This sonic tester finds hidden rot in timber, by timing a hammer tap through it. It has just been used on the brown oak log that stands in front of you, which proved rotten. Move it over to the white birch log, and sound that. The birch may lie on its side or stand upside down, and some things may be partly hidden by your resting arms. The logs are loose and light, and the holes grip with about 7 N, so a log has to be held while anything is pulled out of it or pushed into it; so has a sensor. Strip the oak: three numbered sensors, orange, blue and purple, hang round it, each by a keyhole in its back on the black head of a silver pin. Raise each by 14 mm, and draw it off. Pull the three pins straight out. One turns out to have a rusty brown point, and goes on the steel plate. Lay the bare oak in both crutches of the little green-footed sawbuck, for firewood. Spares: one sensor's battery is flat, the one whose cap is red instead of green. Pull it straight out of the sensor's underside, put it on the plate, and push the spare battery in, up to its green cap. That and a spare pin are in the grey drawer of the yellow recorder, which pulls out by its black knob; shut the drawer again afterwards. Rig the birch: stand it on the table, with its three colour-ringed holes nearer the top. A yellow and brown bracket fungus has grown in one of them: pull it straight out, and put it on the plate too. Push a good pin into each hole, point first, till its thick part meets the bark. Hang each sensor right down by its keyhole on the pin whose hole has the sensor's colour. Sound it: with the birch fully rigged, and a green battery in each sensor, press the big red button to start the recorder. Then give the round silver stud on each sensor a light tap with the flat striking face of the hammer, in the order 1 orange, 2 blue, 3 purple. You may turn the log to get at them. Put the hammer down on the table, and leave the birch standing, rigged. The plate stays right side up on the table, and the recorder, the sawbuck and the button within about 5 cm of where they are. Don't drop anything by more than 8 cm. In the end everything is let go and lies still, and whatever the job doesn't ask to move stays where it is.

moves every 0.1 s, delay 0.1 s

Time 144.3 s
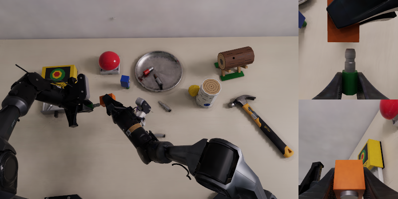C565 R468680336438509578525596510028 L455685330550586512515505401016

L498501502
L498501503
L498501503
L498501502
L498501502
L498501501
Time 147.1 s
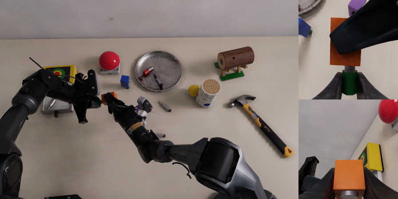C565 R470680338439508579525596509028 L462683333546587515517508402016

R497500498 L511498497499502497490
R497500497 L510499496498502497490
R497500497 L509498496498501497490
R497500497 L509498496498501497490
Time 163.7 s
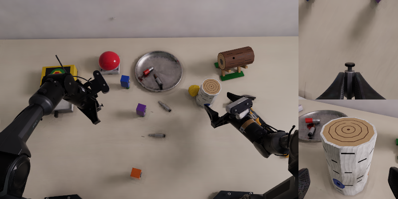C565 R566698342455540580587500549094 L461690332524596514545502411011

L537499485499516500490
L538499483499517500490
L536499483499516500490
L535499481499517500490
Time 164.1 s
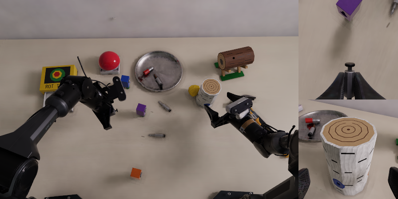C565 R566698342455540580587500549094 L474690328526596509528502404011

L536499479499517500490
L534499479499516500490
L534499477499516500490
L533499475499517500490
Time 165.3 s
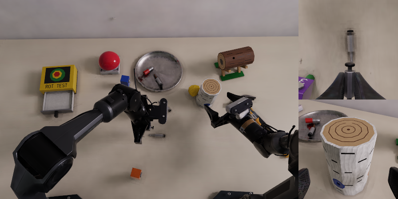C565 R566698342455540580587500549094 L506701319526597496489499401011

L513515516
L513515514
L513516515
L511515513
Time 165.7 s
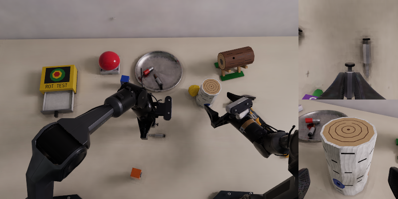C565 R566698342455540580587500549094 L510708324526597496489499401011

L508508509
L506506507
L505505505
L504506505
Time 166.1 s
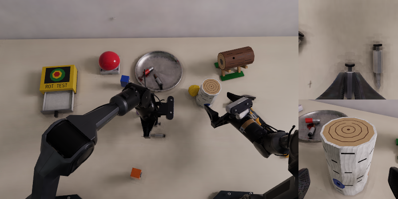C565 R566698342455540580587500549094 L511713326526597496489499401011

L504506504
L503502504
L503502503
L502502503
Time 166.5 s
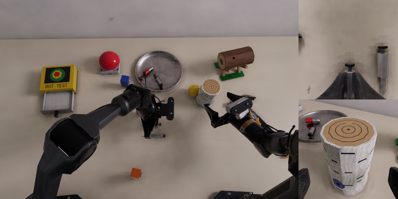C565 R566698342455540580587500549094 L512715326526597496489499401011

L502504503
L501503502
L500501502
hold
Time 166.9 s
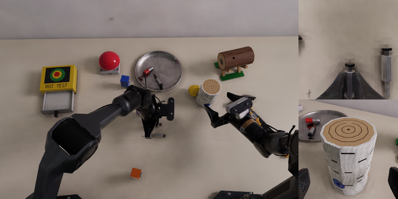C565 R566698342455540580587500549094 L512716327526596497488500401011

hold
hold
hold
hold
hold
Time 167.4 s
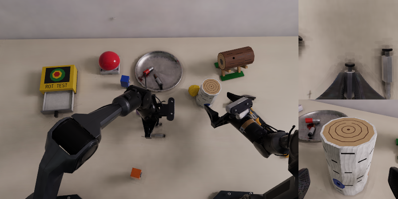C565 R566698342455540580587500549094 L512716327527596497488500401011

hold
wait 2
L500499500500500500514
L500499500500500500512
L500499500500500500508
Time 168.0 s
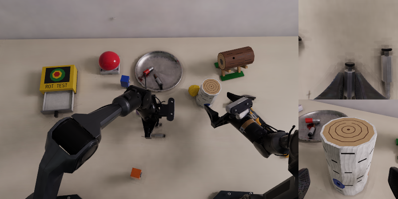C565 R566698342455540580587500549094 L512717327527596496488500401022

hold
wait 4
L498490500
L496481500
L491467499
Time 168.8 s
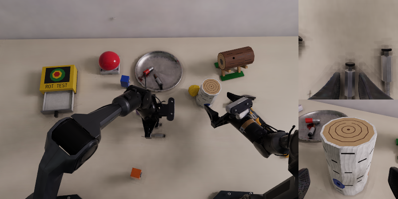C565 R566698342455540580587500549094 L512715327527596497487501401022

L486458497
L478455488500499501508
L471456478500499501508
L465469481501495502500
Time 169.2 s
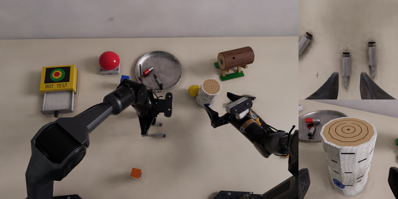C565 R566698342455540580587500549094 L508700323529596498488502401029

L461481489502491503500
L460493507504485503500
L460500519505480502500
L472502520505484501500
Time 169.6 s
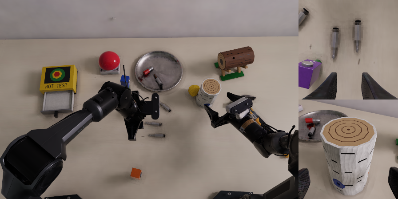C565 R566698342455540580587500549094 L497695320527596502498503400029

L472502522506484501500
L468502524507482501500
L473501520506486501500
L470500520507484500500
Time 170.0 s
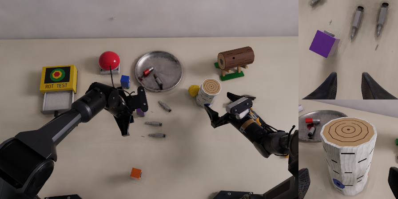C565 R566698342455540580587500549094 L488695327524596512517508402029

L466500521507482500500
L473500517506486500500
L470500517507485500500
L465499518508483499500
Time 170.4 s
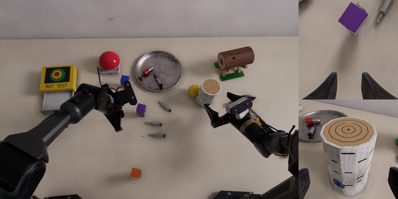C565 R566698342455540580587500549094 L478696332521595523534515407029

L471499515507486500500
L468498515507484499500
L464498515508482499500
L471498513507486499500
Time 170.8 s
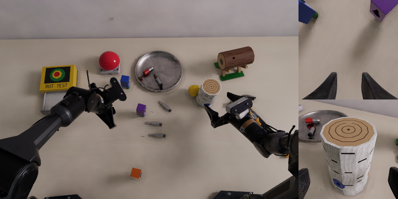C565 R566698342455540580587500549094 L467696335517593533551520417029

L468498512508485498500
L464497512509483497500
L471497509507487498500
L469496509508486498500
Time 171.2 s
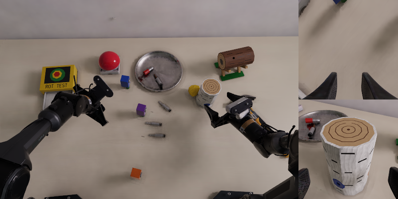C565 R566698342455540580587500549094 L456695338512590542565525428029

L464496508509483497500
L458495507511480495500
L456495505512479494500
L457494502512480494500
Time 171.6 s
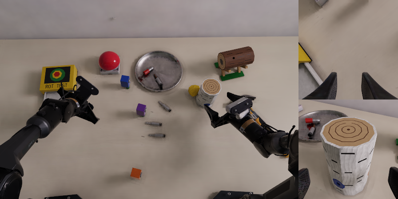C565 R566698342455540580587500549094 L444695338506585553579528446029

L458493500513480493500
L461492498513481492500
L462492496513481492500
L465492493514481491500
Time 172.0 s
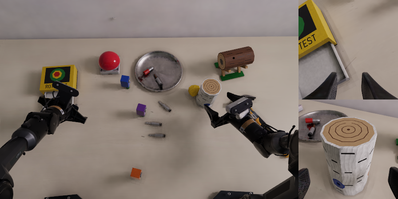C565 R566698342455540580587500549094 L431693336499577563591526469029

L466492490514481490500
L470492487514482488500
L474492486514484486500
L480494486513487486500
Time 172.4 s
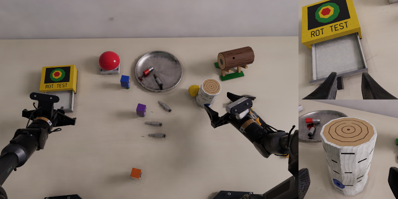C565 R566698342455540580587500549094 L420692331492568573598518494029

L485497486512488486500
L490513494504491489500
L493527501496494491500
L496526505494497494500
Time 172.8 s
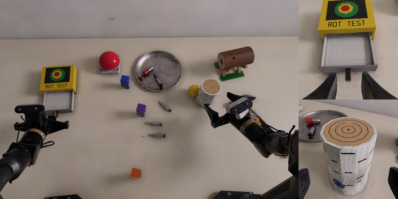C565 R566698342455540580587500549094 L416695327492565576600506506029

L497531507492498495500
L498534511491500496500
L498533512491501497500
L497527518494500498500
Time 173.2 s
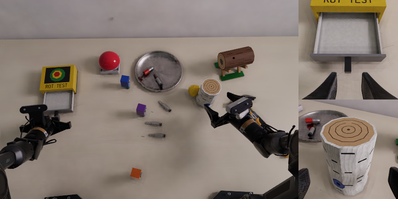C565 R566698342455540580587500549094 L415707328494574567600501508029

L498522525
L498514533
L498507538
L499503541
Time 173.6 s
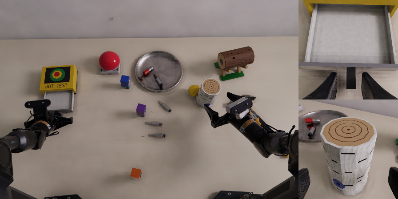C565 R566698342455540580587500549094 L414713336494576565600501508029

L499502541
L499501540
L499501538
L500500532
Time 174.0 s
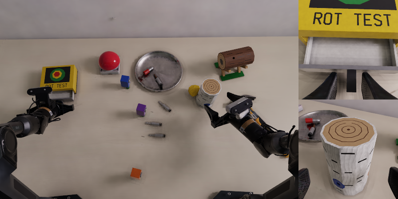C565 R566698342455540580587500549094 L413713349494576565600501509029

L500499527
L501499519
L501498513
L502490504
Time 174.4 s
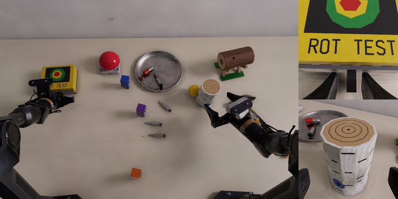C565 R566698342455540580587500549094 L412713354494577564600501509029

L503481499502502499500
L503474494
L502472490
L500484491
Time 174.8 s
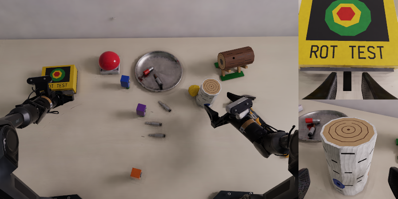C565 R566698342455540580587500549094 L414706354496575566600499507029

L498494493
L497500496
L496501497
L496501498
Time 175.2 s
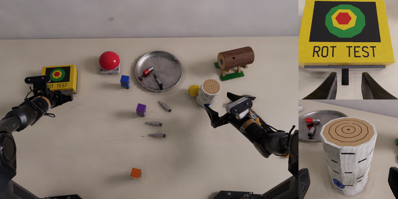C565 R566698342455540580587500549094 L414704352496575566600499507029

L497501498
L498501498
hold
hold
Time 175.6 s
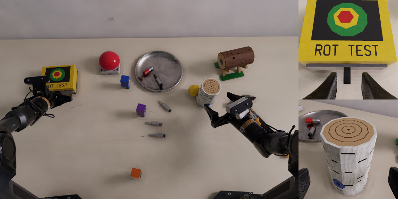C565 R566698342455540580587500549094 L413704352496575566600500507029

hold
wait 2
R496504506 L503490501502504502540
R493507513 L507480501506508504540
R490513520500501500500 L511469501510512507540
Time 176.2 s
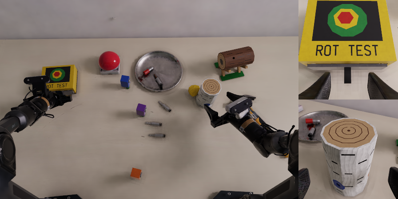C565 R565698343454539580587500550094 L414702352496574567600502504063

R489517524 L515463501512516508534
R489518525500503500500 L518459501514517509521
R489517524500503500500 L519459500515517508507
R493513517 L519460497515518510500
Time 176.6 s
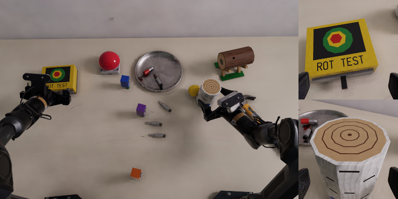C565 R561703350455540580587500549094 L417691352500566575599512490096

R496509511 L519460496516517510500
R499505505500501500460 L519459494516516511500
R500504502500501500460 L519460493516516512500
R500504501499501500470 L519460492516515511500
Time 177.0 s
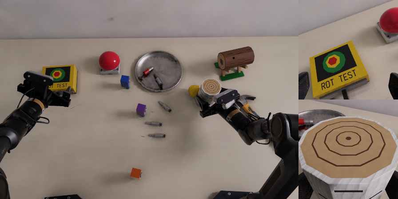C565 R560705353456539581588500548070 L423676350508551585591531474097

R500503500499501500481 L519461491516514511500
R500504500499500500481 L519462489517514512500
R500504500499500500481 L519463488517514513500
R500500500 L519464486517513513500
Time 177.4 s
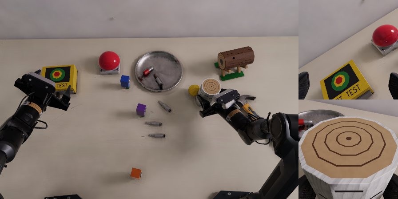C565 R560705354456539581588500547070 L428664346515538591581549467097

R500497500 L519464485517512512500
R503490506498503499490 L519465484518511513500
R506484512497505499490 L519466483518511513500
R511481524495511500490 L518469483517510513500
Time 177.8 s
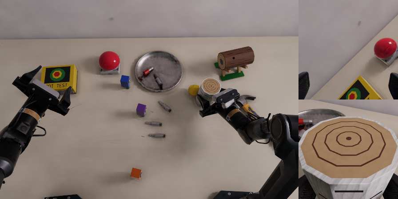C565 R559704354458543580588500547070 L434653340521524595566568468097

R515478535495517501490 L518471483517510513500
R513479530498514502490 L513480489512507508500
R510476529497515504490 L514493493509508509500
R506471530496516507490 L516503496508510512500
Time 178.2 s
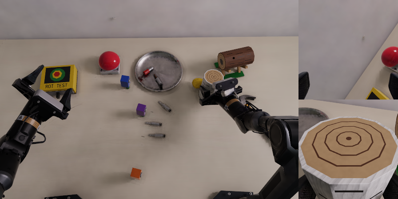C565 R564703362471551581595503532070 L438647336527514595553580473097

R501465531495518510490 L518512498508512515500
R498461530495519513490 L519518500508513516500
R491459523494518515490 L519521500508513516500
R486460518494516516490 L519521499509513516500
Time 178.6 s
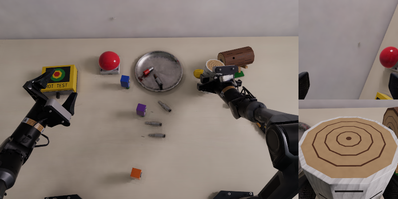C565 R563698371483558579598515511070 L444652335538513592532591474097

R479459512493514518490 L518519497510513516500
R474458509493512519490 L518519496511513516500
R470457504493511520490 L517517495512512515500
R467455501493510520490 L516517495513512515500
